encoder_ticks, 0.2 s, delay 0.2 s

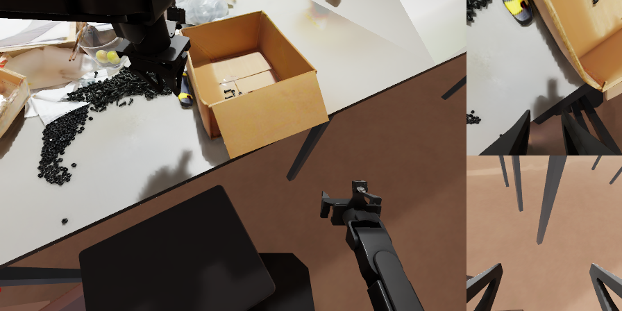R joints 22 9 -4 -95 -2 -1 18, 421 -292 -135, 82 -11 -56, -3 -99 14, 99. L joints 97 -35 -105 108 110 54 -69, 533 154 169, -2 0 -100, -28 -96 0, 34. Torso joints 60. Base. Camera 218 24 455, 50 1 -87, 0 -100 -1
2299,2149,2005,966,2025,2034,2253,99,3150,1646,851,3279,3298,2661,1262,34,60,0,0,2048

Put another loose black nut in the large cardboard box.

2299,2149,2005,966,2025,2034,2253,99,3161,1552,826,3377,3276,2650,1274,34,60,0,0,2048
